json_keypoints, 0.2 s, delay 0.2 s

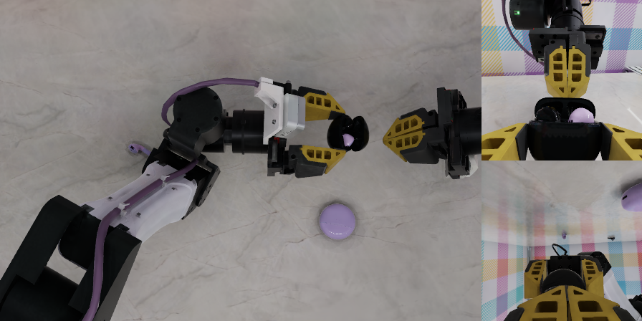R 390 -220 101, 14 84 -52, -99 17 2, 0. L 403 -149 107, -14 -99 5, -99 14 2, 49. Camera 180 -3 780, 28 -3 -96, -10 -100 0
{"right": {"points": [373.3, -320.6, 163.8, 399.4, -221.4, 100.7, 379.7, -217.9, 101.1]}, "left": {"points": [419.8, -30.6, 101.6, 369.0, -144.4, 107.9, 437.1, -154.1, 106.3]}}

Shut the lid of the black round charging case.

{"right": {"points": [373.9, -319.5, 163.2, 399.8, -219.6, 101.2, 380.1, -216.2, 101.6]}, "left": {"points": [419.9, -30.6, 101.6, 390.1, -147.4, 107.4, 416.0, -151.1, 106.8]}}
